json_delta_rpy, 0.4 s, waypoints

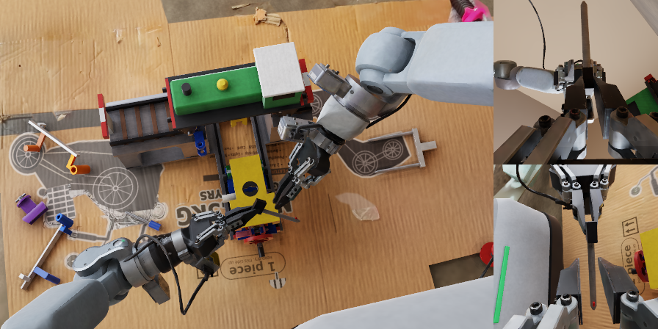R 299 -34 237, -50 68 -53, 73 0 -69, 18. L 295 11 226, 18 -97 19, 72 0 -70, 9. Camera 110 65 1206, 26 -6 -96, -22 -98 0

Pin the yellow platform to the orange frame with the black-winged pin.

{"right": {"position": {"x": 13.5, "y": -16.7, "z": 10.8}, "rotation": {"roll": -0.5, "pitch": -0.2, "yaw": -0.2}, "grip": 0.19}, "left": {"position": {"x": -0.1, "y": 0.0, "z": -0.1}, "grip": 0.00}}
